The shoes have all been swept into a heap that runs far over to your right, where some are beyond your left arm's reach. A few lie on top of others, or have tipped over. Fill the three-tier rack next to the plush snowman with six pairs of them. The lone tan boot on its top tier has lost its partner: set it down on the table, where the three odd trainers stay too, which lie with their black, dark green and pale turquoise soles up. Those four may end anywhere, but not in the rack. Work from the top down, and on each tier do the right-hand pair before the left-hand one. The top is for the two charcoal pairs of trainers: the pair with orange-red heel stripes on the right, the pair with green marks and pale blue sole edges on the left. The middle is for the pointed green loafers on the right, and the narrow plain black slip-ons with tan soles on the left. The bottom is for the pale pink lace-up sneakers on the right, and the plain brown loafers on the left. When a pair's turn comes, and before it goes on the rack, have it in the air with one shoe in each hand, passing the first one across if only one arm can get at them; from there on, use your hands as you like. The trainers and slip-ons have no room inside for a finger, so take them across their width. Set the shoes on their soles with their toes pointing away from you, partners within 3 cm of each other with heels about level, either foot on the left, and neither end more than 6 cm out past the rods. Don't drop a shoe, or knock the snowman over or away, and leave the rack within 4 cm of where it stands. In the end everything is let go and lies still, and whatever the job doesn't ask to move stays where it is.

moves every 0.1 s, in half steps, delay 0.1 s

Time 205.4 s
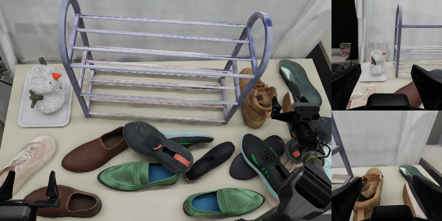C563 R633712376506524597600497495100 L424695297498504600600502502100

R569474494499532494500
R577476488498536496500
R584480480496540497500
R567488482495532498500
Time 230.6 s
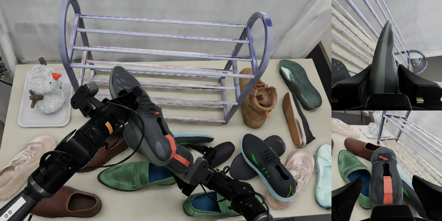C563 R529719316435548559555475580099 L492655338547546575554418517046

R496528518487502491500
R495530521486502489500
R493528522487502488500
R494526519490502489500
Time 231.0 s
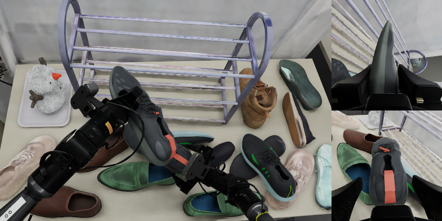C563 R528726318439557555555481581099 L492655338547546575554418517046

R494524519494502492500
R493518517
R493512517
R493508517
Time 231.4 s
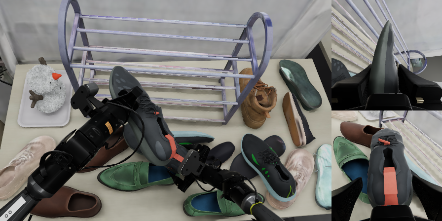C563 R528731320441562552555483582099 L492655338547546575554418517046

R493508517
R494508514
R492510511
R489510510
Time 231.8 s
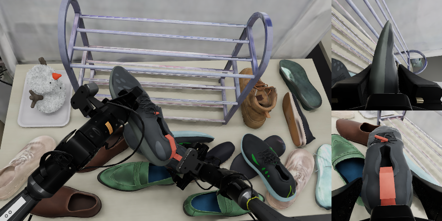C563 R528733322442562553556482581099 L492655338547546575554418517046

R488512508
R490512507
R490512507
R493506504
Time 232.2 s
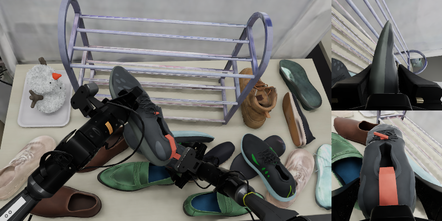C563 R527736323442561553555482581099 L492655338547546575554418517046

R494502501
R496498500
R495498498
R495498498500498500460
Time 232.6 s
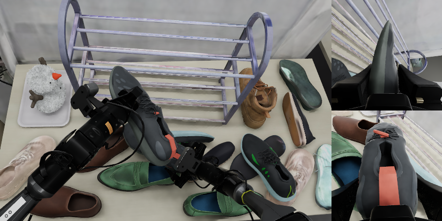C563 R527736324442562553555482581099 L492655338547546575554418517046

R495498498500498500460
R496498500500498500460
R497498499500498500460
R497498499500498500460
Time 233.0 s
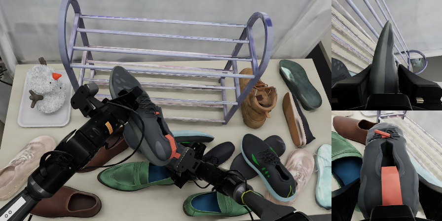C563 R526736324442562553555482581095 L492655338547546575554418517046

R497484499503498501490
R498470501504498503490
R498454501507500505490
R498438505510500506490
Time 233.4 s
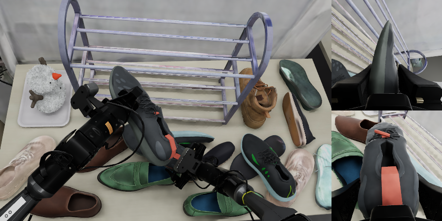C563 R527736322442563551553482583095 L492655338547546575554418517046

R494424510512502510490
R492418511513502512490
R492436511510502511490
R495442512510502511490
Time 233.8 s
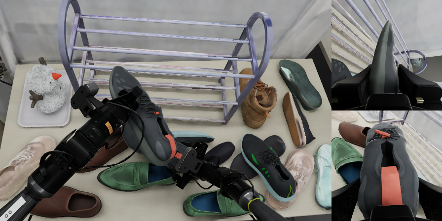C563 R526728322440559554554481582095 L492655338547546575554418517046

R496444511511502508490
R496440511512502510490
R497446513509502509490
R497450513509502509490
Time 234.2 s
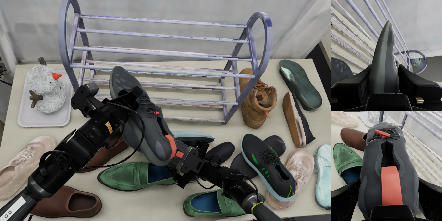C563 R526724322439557555554479582095 L492655338547546575554418517046

R496452511509502509490
R496450511509502509490
R496450511509502509490
R496450511509502509490
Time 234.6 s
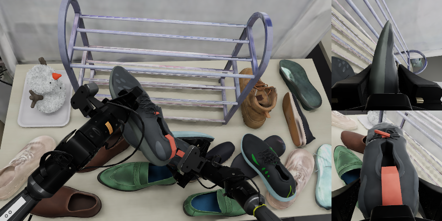C563 R526721322439556555554479581095 L492655338547546575554418517046

R498454510508502507490
R498460510508502507490
R498466510506502508490
R498468510506502508490
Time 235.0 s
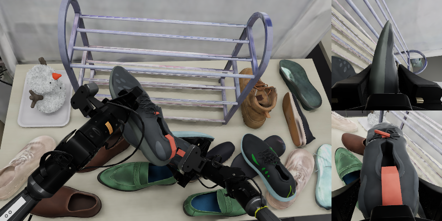C563 R526719322438555556554479581095 L492655338547546575554418517046

R496468511508502507490
R497468513507502505490
R498474510505502506490
R499482507
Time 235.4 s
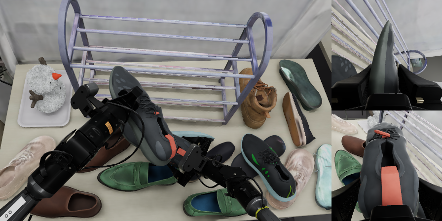C563 R526716323437553557555478581095 L492655338547546575554418517046

R501494502
hold
hold
hold
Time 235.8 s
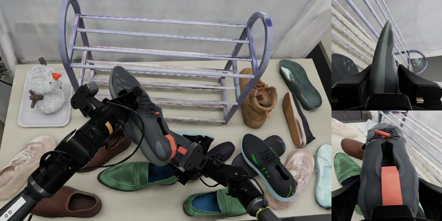C563 R526715323437552558555478580095 L492655338547546575554418517046

hold
R502488504508500498490 L504498500504504494490
R504476507515498495490 L509498500506506486490
R506458512525496492490 L512494501508508476490
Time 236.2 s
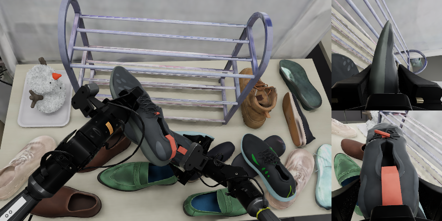C563 R526713324436550559555476580095 L493656338549545575554417515046

R511444517533498490490 L510486497511510468490
R518430522541500488490 L503482496510506475490
R524424526546502485490 L498480496508504485490
R531420529545506486490 L496482497504500494490
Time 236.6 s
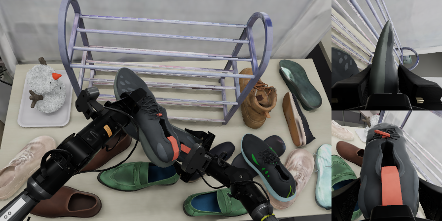C563 R527703326436540566550457575095 L495656338557536574543410510046

R536418531543512487490 L493484499
R529440526529512492490 L495486498
R534444528526516494490 L495486498
R541440533524520495490 L495488498
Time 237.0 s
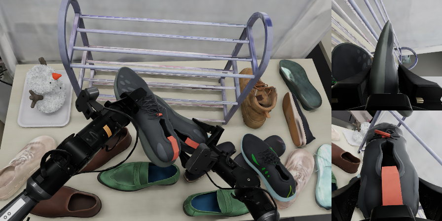C563 R531691331441529575550440562095 L495656338557535574543410510046

R535452529518518495490 L495488498
R539446532517522498490 L497492499
R542440535517524503490 L497496499
R535450529513520503490
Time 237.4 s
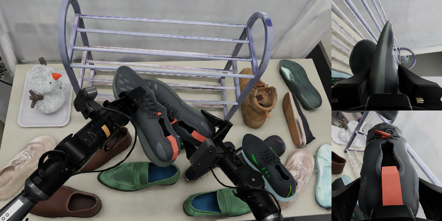C563 R536682336448521583554432550095 L494654338557534575542410509046

R540446534510524506490
R541442537509526509490
R538446535507524510490
R541446542506526512490
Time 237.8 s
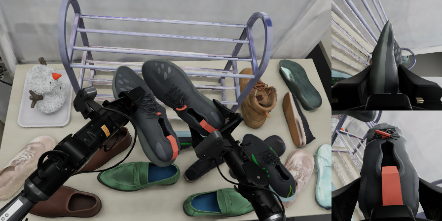C563 R542671341458512590562431538095 L494654338557534575542410509046

R544450547503528514490
R544456547500528513490
R547458553497530517490
R549458556494532519490
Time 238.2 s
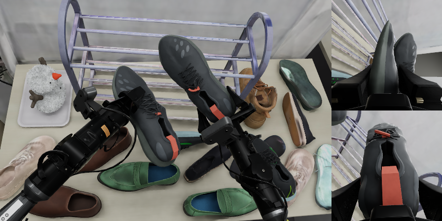C563 R548662348470507595571436528095 L494654338557534575542410509046

R541468549493528517490
R541476551488528522490
R541480558486530525490
R539486563480530528490
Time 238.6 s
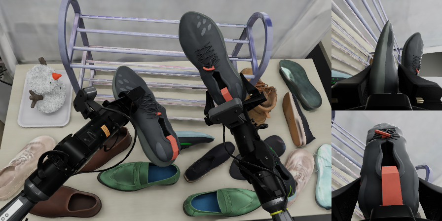C563 R555656356485509598583447518095 L494654338557534575542410509046

R537494564477530530490
R529506557475526531490
R521514554473524531490
R513520547473520527490
